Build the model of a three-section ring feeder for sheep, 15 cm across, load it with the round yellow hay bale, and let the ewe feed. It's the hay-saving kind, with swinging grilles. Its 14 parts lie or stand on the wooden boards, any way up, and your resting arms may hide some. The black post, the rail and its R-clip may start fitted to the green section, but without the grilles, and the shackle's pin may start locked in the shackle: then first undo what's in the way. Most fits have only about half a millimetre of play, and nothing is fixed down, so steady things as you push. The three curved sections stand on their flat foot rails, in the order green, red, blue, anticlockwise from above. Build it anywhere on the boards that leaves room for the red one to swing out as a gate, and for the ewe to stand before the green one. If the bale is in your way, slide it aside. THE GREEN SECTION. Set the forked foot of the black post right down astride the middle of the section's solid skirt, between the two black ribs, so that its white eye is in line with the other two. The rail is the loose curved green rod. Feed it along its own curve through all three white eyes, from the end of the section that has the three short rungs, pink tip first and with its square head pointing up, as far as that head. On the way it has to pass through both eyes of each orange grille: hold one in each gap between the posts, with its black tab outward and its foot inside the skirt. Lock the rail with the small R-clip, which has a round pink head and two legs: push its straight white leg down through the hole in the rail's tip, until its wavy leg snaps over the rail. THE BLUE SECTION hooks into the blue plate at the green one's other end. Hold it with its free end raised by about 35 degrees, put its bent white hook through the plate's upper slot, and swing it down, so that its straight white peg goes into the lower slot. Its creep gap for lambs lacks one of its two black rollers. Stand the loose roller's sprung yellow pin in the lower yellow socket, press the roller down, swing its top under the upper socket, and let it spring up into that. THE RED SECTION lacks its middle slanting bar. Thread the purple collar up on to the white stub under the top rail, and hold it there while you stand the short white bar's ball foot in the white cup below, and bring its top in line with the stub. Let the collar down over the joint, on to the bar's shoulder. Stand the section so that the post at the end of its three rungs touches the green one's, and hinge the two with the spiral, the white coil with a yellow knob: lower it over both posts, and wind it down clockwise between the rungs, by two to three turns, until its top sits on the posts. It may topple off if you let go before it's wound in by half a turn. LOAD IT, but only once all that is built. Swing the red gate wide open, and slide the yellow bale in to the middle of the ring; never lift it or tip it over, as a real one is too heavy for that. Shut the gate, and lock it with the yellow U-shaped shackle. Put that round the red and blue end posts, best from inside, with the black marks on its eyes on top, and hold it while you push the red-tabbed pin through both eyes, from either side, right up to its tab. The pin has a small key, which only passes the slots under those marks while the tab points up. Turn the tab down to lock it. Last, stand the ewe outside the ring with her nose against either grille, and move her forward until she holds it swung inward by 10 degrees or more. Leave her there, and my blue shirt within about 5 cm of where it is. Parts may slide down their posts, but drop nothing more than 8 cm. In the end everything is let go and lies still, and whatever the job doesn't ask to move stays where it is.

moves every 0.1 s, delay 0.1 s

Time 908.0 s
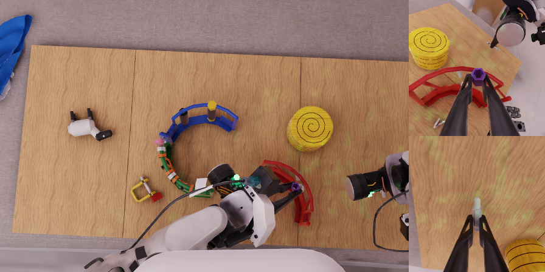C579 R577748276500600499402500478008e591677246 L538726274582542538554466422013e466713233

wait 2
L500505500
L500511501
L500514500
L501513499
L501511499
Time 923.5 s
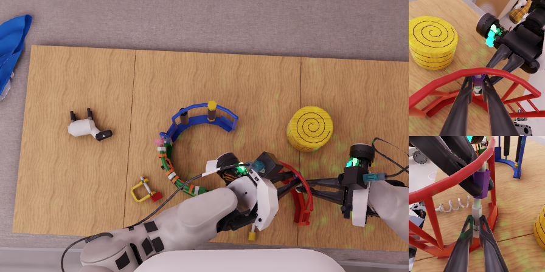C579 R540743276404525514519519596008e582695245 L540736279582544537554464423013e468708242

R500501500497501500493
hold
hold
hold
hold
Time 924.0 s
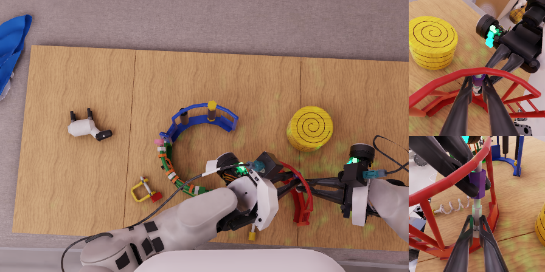C579 R540743276404525515520522595008e582695245 L540736279582544537554464423013e468708242

R500501500499500499493
R499502500499500497493
hold
hold
hold
hold
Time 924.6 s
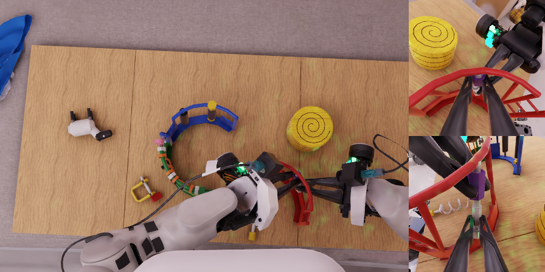C579 R540743277405527515521523595008e582695245 L540736279582544537554464423013e468708242

L500501499500502501490
L501502499500502502490
L501503499500502502490
L501503499500502502490
L501504499499503503490
L501505498499503503490
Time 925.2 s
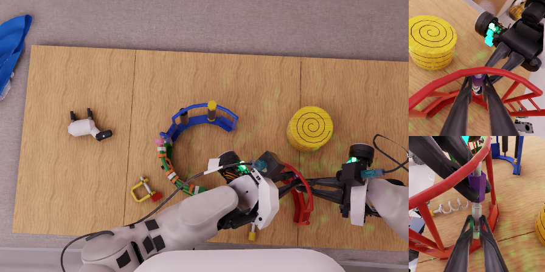C579 R540743277405527515521523595008e582695245 L541736279582545535552466422013e469708243

L500504498
L499504498
L499504497
L499504497
L499504497
L499504498
L499504498
L499504497
L499504497
L499504497
L499504498
L499504498
L499504497
L500503498
L500501499499501503490
L500499500499501503490
L500498500500501503490
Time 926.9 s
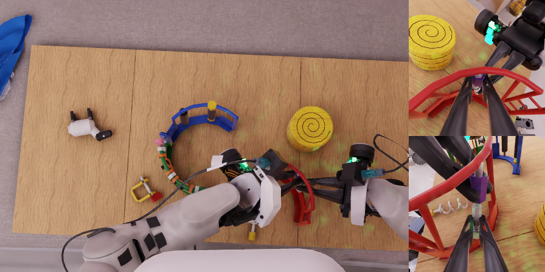C579 R540743277405527515521523595008e582695245 L541736279581548533552467421013e469707244

hold
hold
hold
hold
R501501499499501501493
R501500499499502503493
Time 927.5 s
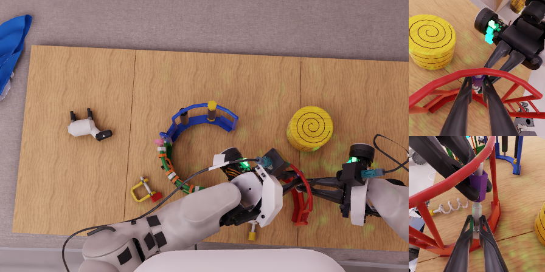C579 R540743277405527515522523595008e582695245 L541736279581549533552468421013e469707244

R502500499500503504493
R502500499500503504493
hold
Re499498504
Re499497504
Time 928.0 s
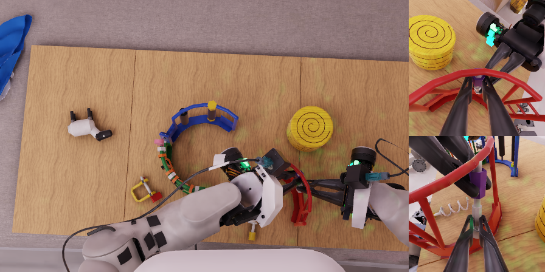C579 R540743276404522519524524594008e582696244 L541736279581549532552468421013e469707244

hold
hold
hold
L500501500500502500490
L500502499500504500490
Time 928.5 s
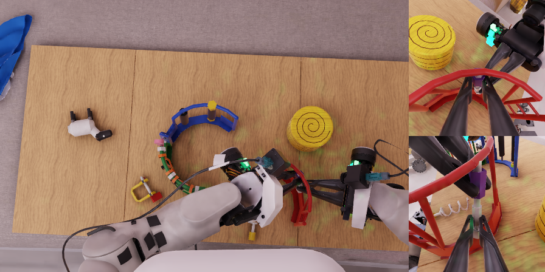C579 R540743276404522519524525594008e581696245 L541736279581549532551468420013e469707245

L500503499499504500490
L501505498499504500490
L501505498500504500490
L501504498500505500490
L500503498500503501490
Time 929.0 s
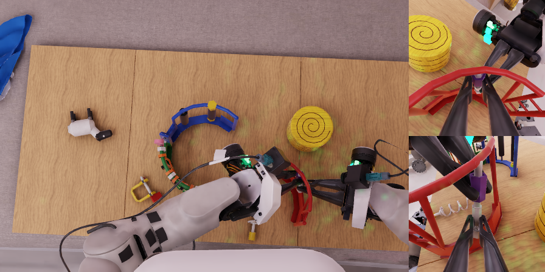C579 R540743276404522519524524594008e581695245 L542737279583548527545468417013e470706245

L500503498
L500503498
L500503498
L500503498
L499503498
L499503498
L499503498
L499503498
L499503498
L499503498
L499503498
L499503498
R500500500499500501493 L499503498
R501500500498501503493 L499503498
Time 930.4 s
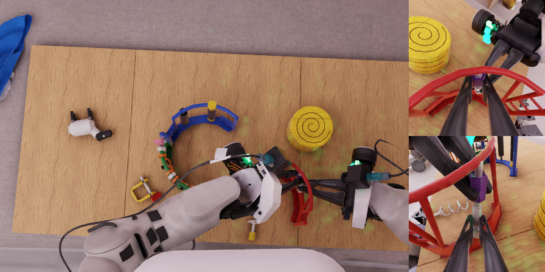C579 R541743277404522519524525594008e581696245 L542737279584548526544468416013e470706246

L499503498
L499503498
L500503498
L500502498
L500502498
L500502499
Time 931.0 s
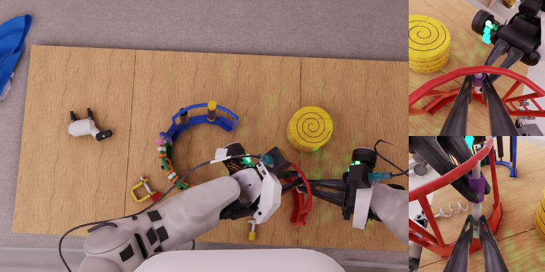C579 R541743276404520519524527593008e581696245 L542737279583549526544468416013e470706246

L500502499
hold
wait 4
R500500500500500499516
R500500500500500499516
R500499501501500500512
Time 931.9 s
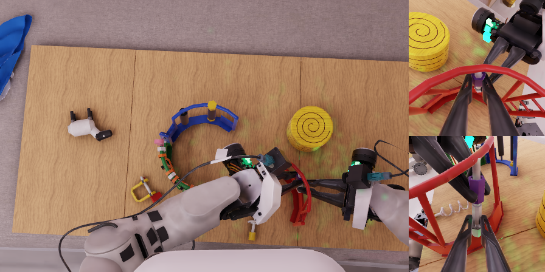C579 R541744276404521519524527593015e581696245 L542738279583550525544468416013e470706246

R499498501 L500498500
R500499501 L500498500
hold
hold
R503499500
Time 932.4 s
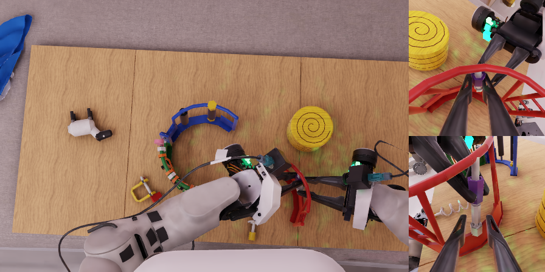C579 R541743276404521519524526593022e581696245 L542738279583550525544468416013e470706246

R506498499
R509498499
R508498498
R507499499
R506499499e500496505
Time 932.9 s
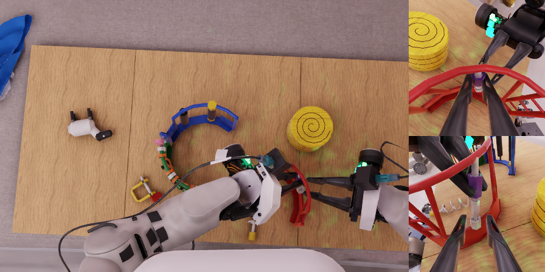C579 R544742276404520519524526593022e582695244 L542738279583549525544468416013e470706246

R505499499e499495506
R506495499
R508491498
R509489498
R505493498
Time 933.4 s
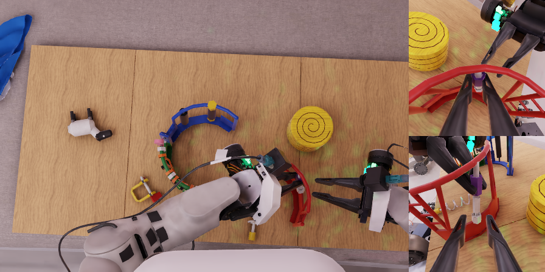C579 R548739275404521519524526593022e584692245 L542738279583549525544468416013e470706246

R502497499
hold
hold
hold
L501501500500501500490
L501502500500502499490
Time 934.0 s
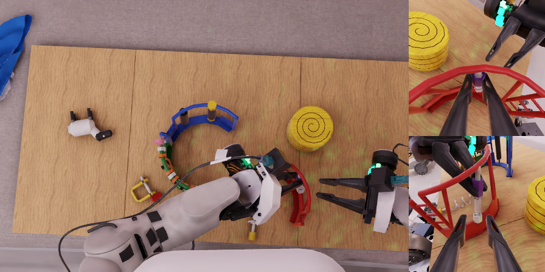C579 R548739275404521519524526593022e586690245 L542738279583549525544468416013e470706246

L502502500500503499490
L502503499500503499490
L501502499
hold
hold
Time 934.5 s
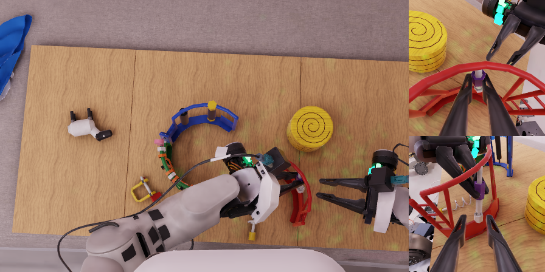C579 R548738275404521519524526593022e586690245 L542739279585548522541467415013e471706246

hold
L501500499500501501514
L501500500500501501507
hold
hold
hold
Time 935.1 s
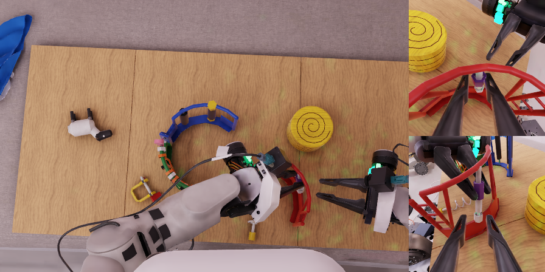C579 R548738275404521519524526593022e586690245 L542739279585549522540468414019e471706246

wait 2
L495497498
L490494497
L486495497
L490496499
L493494499
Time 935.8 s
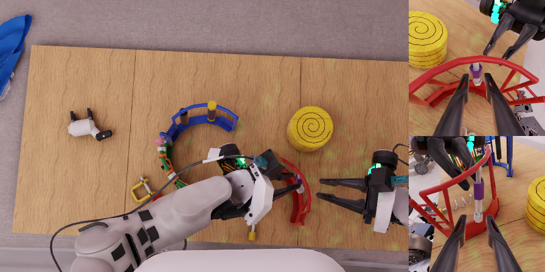C579 R548738275404521519524526593022e586690245 L539736277585549521540468414019e466706246

L493489499
L492488499
L494492500
L497497501
hold
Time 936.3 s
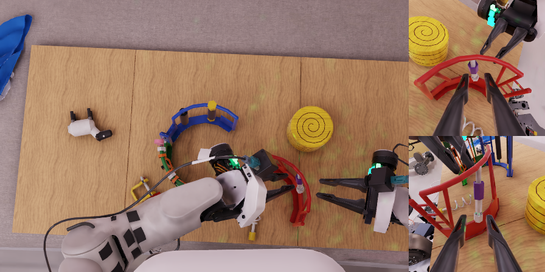C579 R548738275404521519524526593022e586690245 L536732277585549521540468414019e462706246

hold
hold
R498495501499500498500 L494498500
R497489502499500496500 L489496499
R497486503500500495500 L487495499
R497485503501499495500 L487495499501499500500
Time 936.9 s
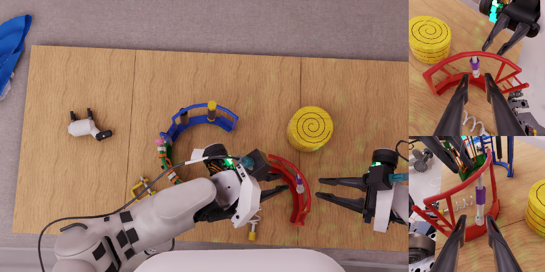C579 R547736275405525518525526593022e588687244 L533731276585549521540468414019e459706245

R497485503501499495500 L487495498
R497486503500500495500 L487495498500499501500
R497486503500500496500 L487494498
R498491502e502488504 L493497499
R498493502500500497500e501489505 L492499501501499501500
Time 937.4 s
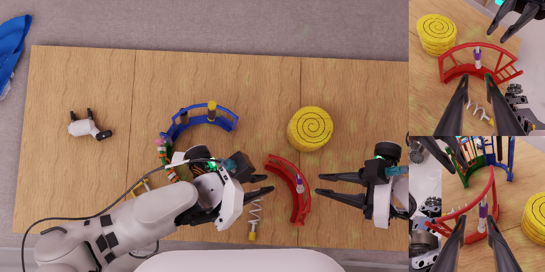C579 R546729276407533517526524593022e592679243 L527728275584549523541469414019e453705244

R496493502500499495500 L488499503501498502500
R497492503500500495500 L485499503501497503500
R497493503500500495500 L486499503501497502500
R497492503500500494500 L486499503502498502500
R496492503500500494500 L485498503502498502500
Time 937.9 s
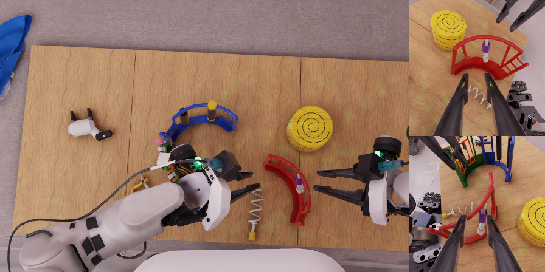C579 R544726277411542516527522594022e593675244 L521727277582551527545472415019e448703243

R497493502500500496500 L486498503501498502500
R497496502500500496500 L487499503501498503500
R497498503500500495500 L486499503501498503500
R497498503500499495500 L485499503502498502500
R497498502500499495500 L486499503501497502500
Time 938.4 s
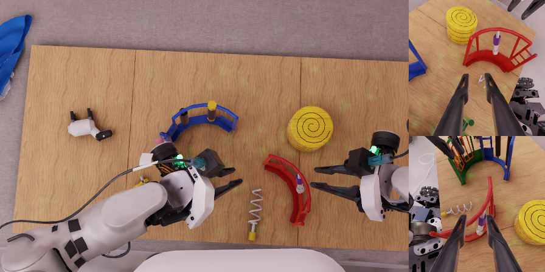C579 R543724278415550515529520594022e594672244 L514726278578554531549476416019e443701242

R496498502500500494500 L486499503501497502500
R496499502499500494500e498493506 L486499503502498503500
R497499502499500496500e497493506 L487499503502498502500
R496499503500499495500 L487498503501498502500
R496500503500499495500 L486498503501498502500
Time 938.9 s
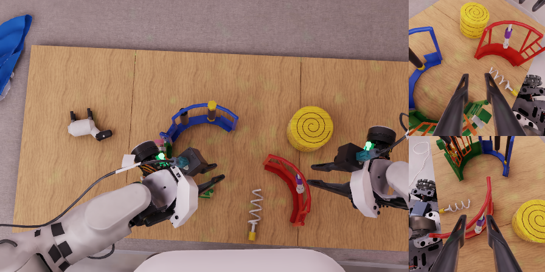C579 R541723279420558514530518594022e593669246 L507725280575556535554481418019e438699240

R496500502500499495500 L485499503501498503500
R496500502500499495500 L485499503501498502500
R496500502500499495500 L486499503502498502500
R496500502499500495500 L486499503502497502500
R496500502499500495500 L487499503501497502500
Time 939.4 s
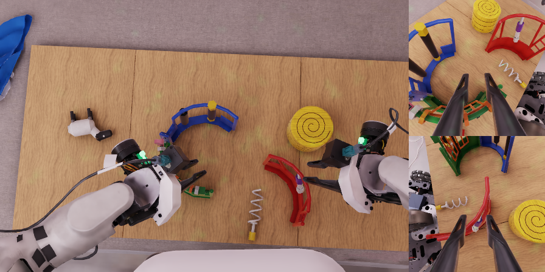C579 R540723280426566513530515594022e592668247 L499725281571559539557485419019e434696238

R496500502500499495500 L487498503501498502500
R496501502500499495500 L486498503502498503500
R496501502500499495500 L486499503502498503500
R496500502500499495500 L486499504502498502500
R496500502499500495500 L486498504501498502500
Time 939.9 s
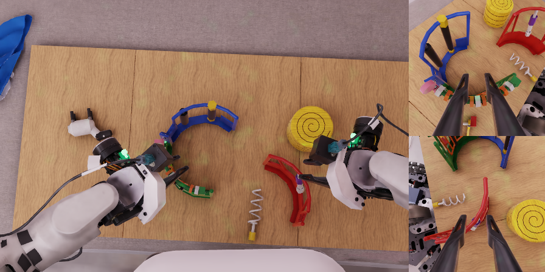C579 R538724281433573512531513594022e590667250 L492724283566561544561490421019e430693236

R496500502499500494500 L485498503501497502500
R496500502500499495500 L487499502501498502500
R496500502500499496500 L487499503501498502500
R496501502500499495500 L486499503502498502500
R496501502500499495500 L485499503502498502500
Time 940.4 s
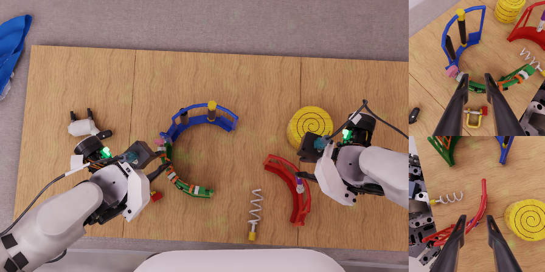C579 R537724282440579511531510594022e588666252 L485723285562562547564494424019e427690234

R496501502499500495500 L487499503501498503500
R497500502499500495500 L488499503501498502500
R497500502500499496500 L489499503501498502500
R497500502500499497500 L490499502501498502500
R497500501500500497500 L491499502
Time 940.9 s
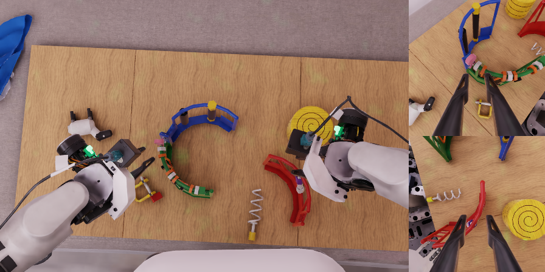C579 R535724282447584509531509595022e586665254 L479723286558563551567498426019e425687233

R498500502 L493499502501499501500
R496502502500499495500 L496500501
R496503503499499493500
R496503504500500493500
R497503504500500493500
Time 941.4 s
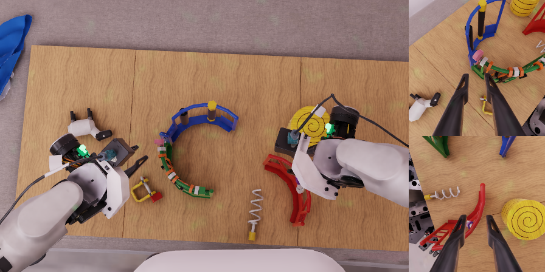C579 R534725283455589509531506595022e583665257 L477722286557564552568499427019e424686232

R496502503500499494500
R497502503500500495500
R498502503500500496500
R498502502500500497500
R498503502500500497500
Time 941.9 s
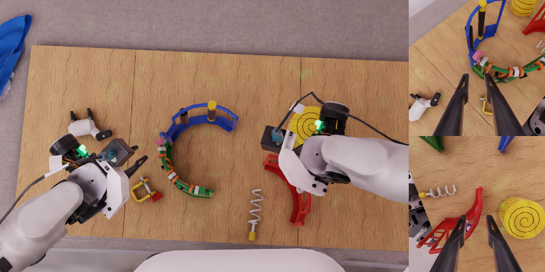C579 R532727284463593508530504595022e580664260 L477722286557564552568500427019e424686232

R498503502500500496500
R499503502499500496500
R499502502500500497500
R498502502500500497500
R498502502500500497500
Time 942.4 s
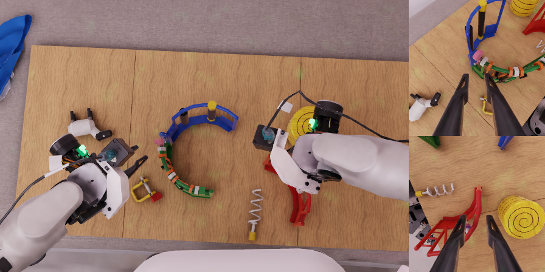C579 R531728285469595507530503595022e577665261 L477722286557564552568500427019e424686232

R498503503500500497500
R498503503500500496500
R498503502500500496500
R499502501
hold
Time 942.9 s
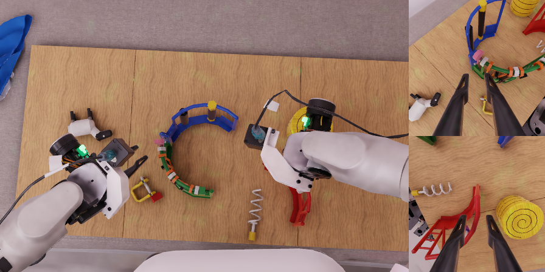C579 R531729285474596507529501596022e575665263 L477722286557564552568500427019e424686232

hold
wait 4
Re501501500
R500499500e503504498
R501498501e504504498
Re503502498
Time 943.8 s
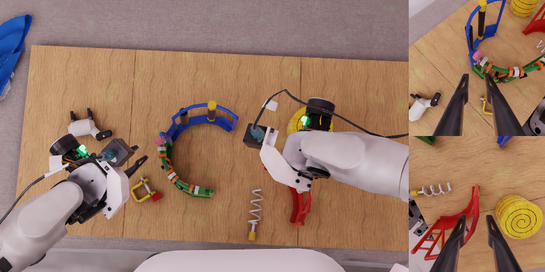C579 R531729286475596507529501596022e575666263 L477722286557564552568500427019e424686232

hold
hold
hold
hold
hold
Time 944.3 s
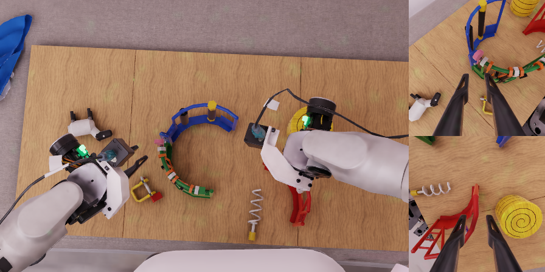C579 R531729286475596507529501596022e575666263 L477722286557564552568500427019e424686232

hold
R498506500
R497511500
R496512501
R498508501
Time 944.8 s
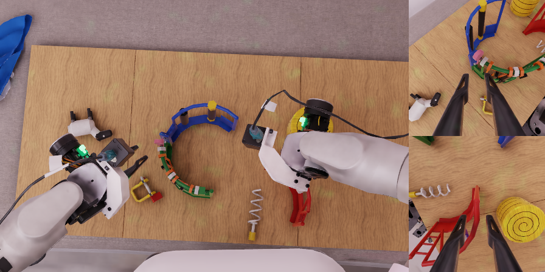C579 R530731286474596507529501596022e574668263 L477722286557564552568500427019e424686232

R498507501
R498507501
R499505501501500499478
R500502501501500499478
R500501500500500500490
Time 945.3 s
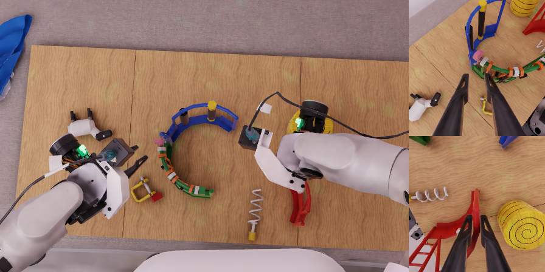C579 R529734286475597508529500596008e573669264 L477722286557564552568500427019e424686232

R500500500500500500495
R500500500500500500495
R500500500500500500495
R500494500
R500488500
R499489501
R499488501
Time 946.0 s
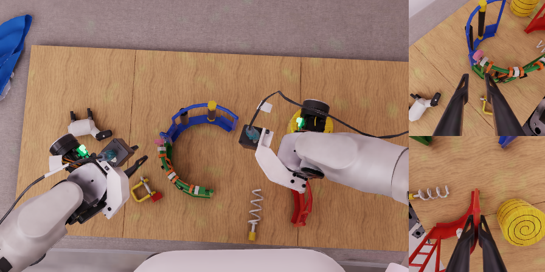C579 R529732286475597507529500596006e573668264 L477722286557564552568500427019e424686232

R500486500
R500484501
R499485500
R499491500
R499497500
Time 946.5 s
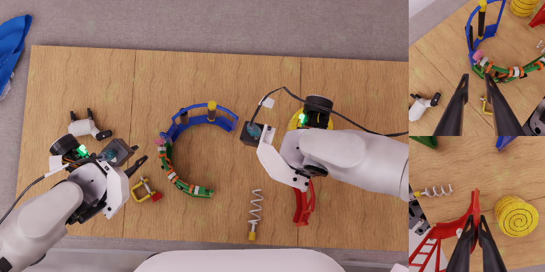C579 R529726286475597507529500596006e574665263 L477722286557564552568500427019e424686232

hold
hold
R497496503500503501495e499498501
R492488510501512501495e495494503
R487480518501521502495e490490505
R485475519499525502495e487488506
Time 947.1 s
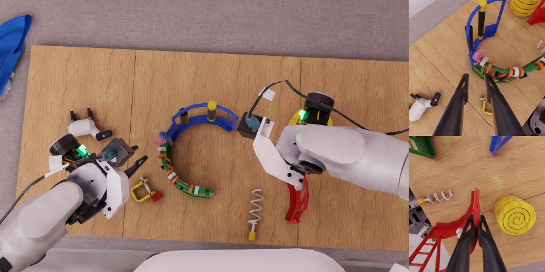C579 R527723288475596510541501591006e573663264 L477722286557564552568500427019e424686232

R486477515498523502495e487488505
R490484509498515501495e491491503
R496492504500506500495e496496501
R499497501
hold
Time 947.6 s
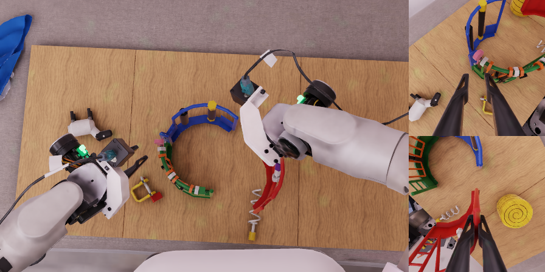C579 R523716293477596514565504576006e569659265 L477722286557564552568500427019e424686232

hold
hold
R498504503499503501495e497502502
R493518508498512501495e487509506
R491534512498521499495e476517509
R491540513500524497495e470521509
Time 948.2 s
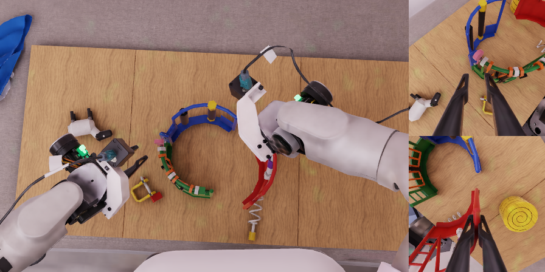C579 R521720296478596516574505567006e565661267 L477722286557564552568500427019e424686232

R494536512502521495495e472520506
R497524507502513496495e481514503
R499511502501505498495e492506501
R500503501
hold
